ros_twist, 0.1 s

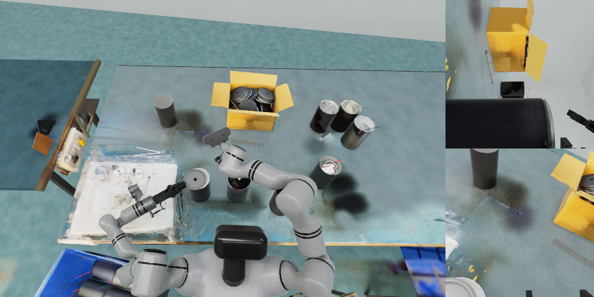R 454 26 274, 53 5 -85, 41 -89 20, 63. L 357 210 171, 55 -84 0, -1 0 100, 18. Camera -82 45 1189, 53 0 -85, 2 -100 2

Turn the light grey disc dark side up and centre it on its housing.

right_twist: {linear: {x: 0.000, y: 0.000, z: 0.000}, angular: {x: 0.00, y: 0.00, z: 0.00}}
right_gripper: {position: 0.064}
left_twist: {linear: {x: 0.004, y: -0.004, z: 0.000}, angular: {x: 0.00, y: 0.00, z: 0.00}}
left_gripper: {position: 0.019}
